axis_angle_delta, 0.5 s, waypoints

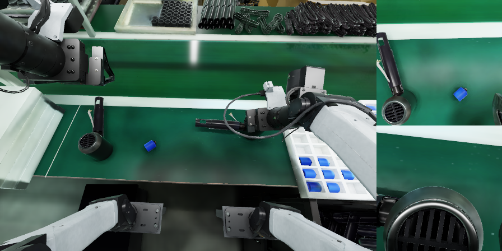R 302 -222 92, 42 6 -91, 13 -99 0, 98. L 277 239 308, 49 -1 -87, -1 -100 1, 98. Camera 38 9 549, 46 3 -89, 4 -100 -1

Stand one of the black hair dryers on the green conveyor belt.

right position: 0.3 0.1 -1.2; rotation: 0.11 0.83 0.55 0.5
